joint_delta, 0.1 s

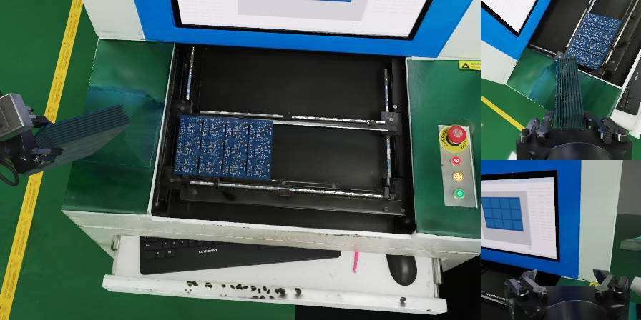R joints -91 21 81 102 67 -35 -30, 536 -453 203, 89 36 -26, 37 -93 -1, 88. L joints 58 72 -23 -106 -96 13 48, 463 283 231, 44 -14 -89, -83 -45 -34, 39. Camera 142 -22 964, 38 2 -93, 6 -100 0

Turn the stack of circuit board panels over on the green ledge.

L460470516448569422440461
